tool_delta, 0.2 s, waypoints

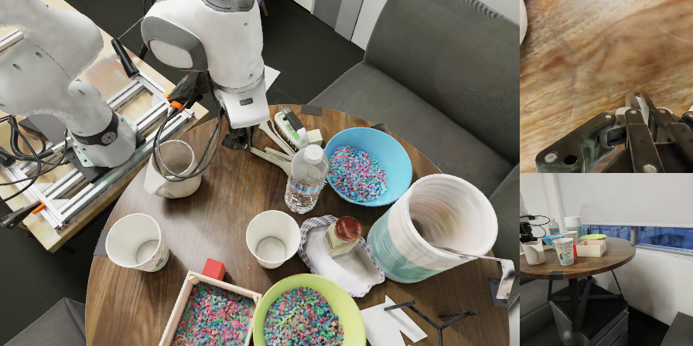R -21 625 384, 5 100 -5, 49 1 87, 8. Camera 651, 1 89 45, 100 -1 0

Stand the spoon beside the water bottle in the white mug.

R511488452515511484492
